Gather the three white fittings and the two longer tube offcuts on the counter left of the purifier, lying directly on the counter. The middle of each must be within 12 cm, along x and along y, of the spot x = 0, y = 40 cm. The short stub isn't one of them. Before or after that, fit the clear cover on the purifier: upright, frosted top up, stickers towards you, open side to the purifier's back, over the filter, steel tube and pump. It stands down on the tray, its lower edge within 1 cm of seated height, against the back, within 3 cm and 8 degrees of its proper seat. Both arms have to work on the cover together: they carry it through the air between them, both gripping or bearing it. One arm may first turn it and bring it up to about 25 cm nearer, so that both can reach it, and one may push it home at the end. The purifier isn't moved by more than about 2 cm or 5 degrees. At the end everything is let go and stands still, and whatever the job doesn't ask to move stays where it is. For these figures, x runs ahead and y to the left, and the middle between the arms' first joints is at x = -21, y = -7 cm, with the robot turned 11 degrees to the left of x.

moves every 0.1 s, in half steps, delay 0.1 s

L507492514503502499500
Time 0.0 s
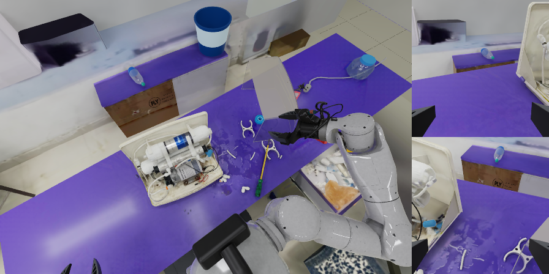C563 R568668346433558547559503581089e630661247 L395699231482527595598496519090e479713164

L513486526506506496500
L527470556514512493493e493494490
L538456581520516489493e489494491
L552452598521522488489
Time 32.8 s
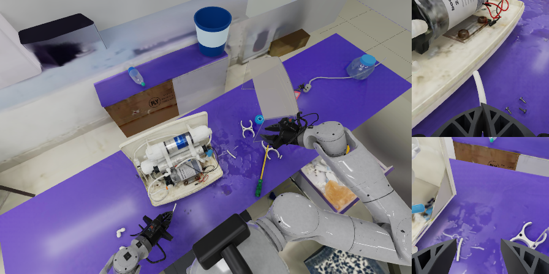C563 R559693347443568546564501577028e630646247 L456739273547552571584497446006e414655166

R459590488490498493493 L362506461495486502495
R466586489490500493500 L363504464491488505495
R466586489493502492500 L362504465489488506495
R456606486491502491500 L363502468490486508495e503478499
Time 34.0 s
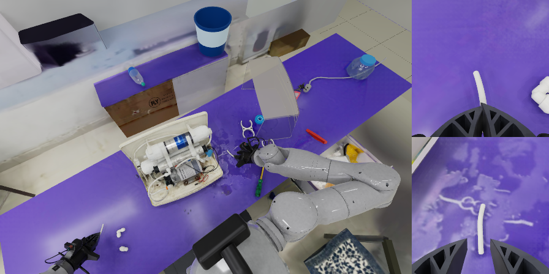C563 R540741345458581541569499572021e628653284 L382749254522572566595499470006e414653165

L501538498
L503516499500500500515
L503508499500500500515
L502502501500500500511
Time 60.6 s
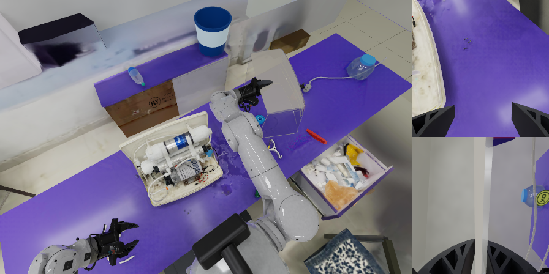C563 R578680414593486535515599500007e529645325 L434714253554579529502533406058e419643160

R498486504
R498486504
R498486504
R498488504
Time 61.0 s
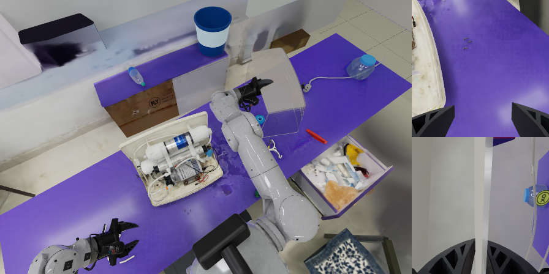C563 R578679414592485535515599501007e529644325 L434714253554579529502533406058e419643160

R499494502
R497496501
hold
hold
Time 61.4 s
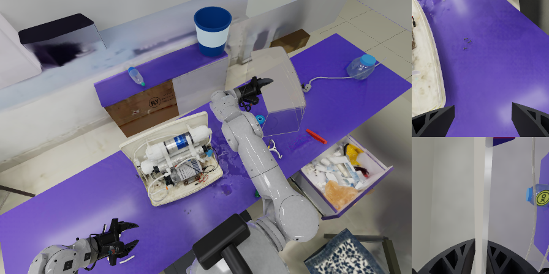C563 R577678414592484536516599502007e529643325 L434714253554579529502533406058e419643160

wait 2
R508492486498502504494
R516486474499502506494
R530476448500504513494
R541468424500508520494e480402453
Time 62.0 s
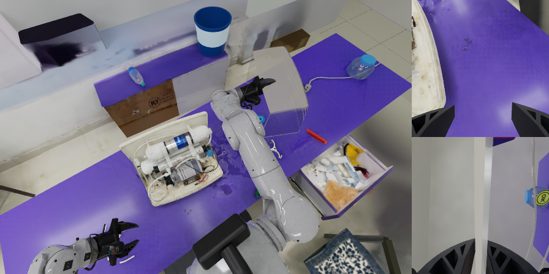C563 R581675409593489534511599502007e529634322 L434714253554579529502533406058e419643160

R546462409499514526494e481396441
R546454404502516525494
R545460402504520535494
R542470398503526541494
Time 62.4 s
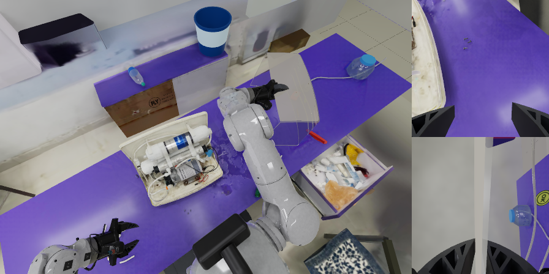C563 R589668392597506525493600503007e529616312 L434714253554579529502533406058e419643160

R535474408503528541494
R532478416505530542494
R525486426506530540494
R519488434505528537494
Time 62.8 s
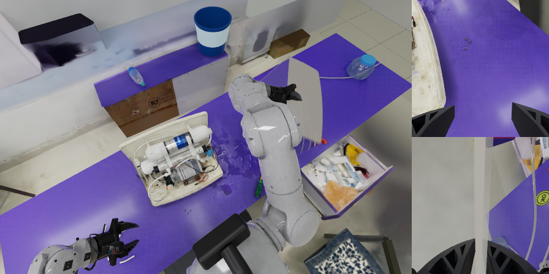C563 R597663373594535505465593511007e537600301 L434714253554579529502533406058e419643160

R514494445504526535494
R511496452505526533494
R508504453510528535494e546476477
R507508451513530539494e556474473
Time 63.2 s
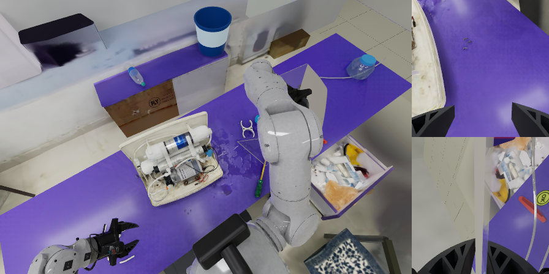C563 R600661360578561487444578526007e545593294 L434714253554579529502533406058e419643160

R505520452517532541494
R502526452518532537494
R498534457521532536494
R496538461523534537494e568482461
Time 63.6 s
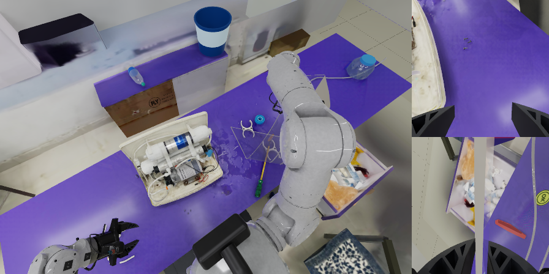C563 R601666350555582481434556551007e555588287 L434714253554579529502533406058e419643160

R492544464524534535494e575484457
R489550466526532534494
R486554469527532532494
R486552469528534530494
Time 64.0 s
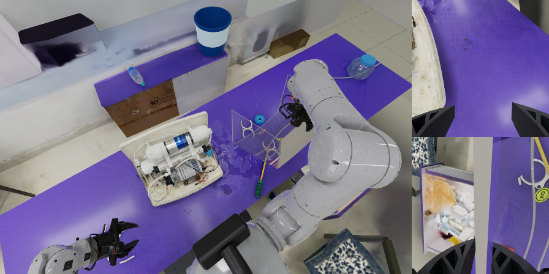C563 R600675343530595488440528575007e567586277 L434714253554579529502533406058e419643160

R484556473530534531494e551498442
R483558475531532529494e552500438
R480562477531532528494
R480562477532534526494
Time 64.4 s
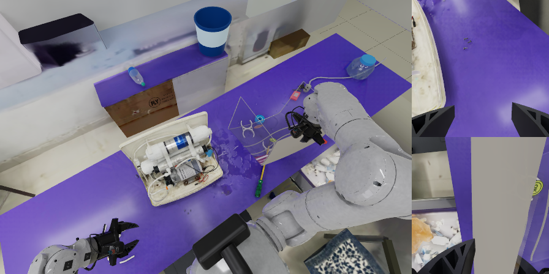C563 R598687338509599506459498591007e576585266 L434714253554579529502533406058e419643160

R479562479532534526494
R478562481533532524494
R482548487525524518494
R487532490516516514494
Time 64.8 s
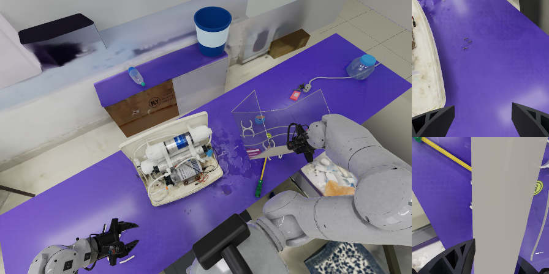C563 R596698335499597525481475595007e581587257 L434714253554579529502533406058e419643160

R491514500508508506494
R492504503
R492498507e506502496
R492498507e508502497
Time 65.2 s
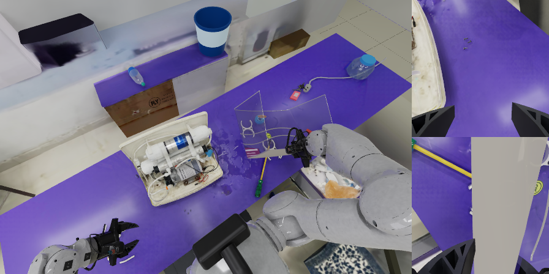C563 R595701333497596529487471595007e583587255 L434714253554579529502533406058e419643160

R492498507
R492498507
R496498505
R497498503
